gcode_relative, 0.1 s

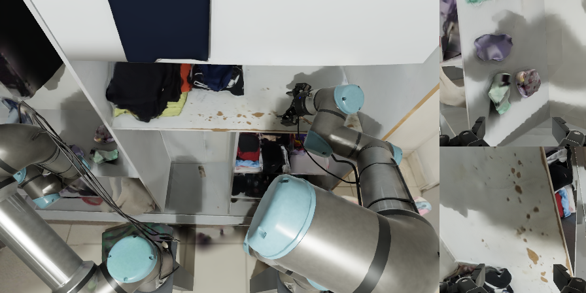R 527 -196 110, 55 33 -77, -83 34 -44, 88. L 461 732 -220, 64 -5 -77, 76 -7 64, 88. Camera -87 20 842, 51 1 -86, 3 -100 0

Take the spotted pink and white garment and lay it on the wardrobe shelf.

M2
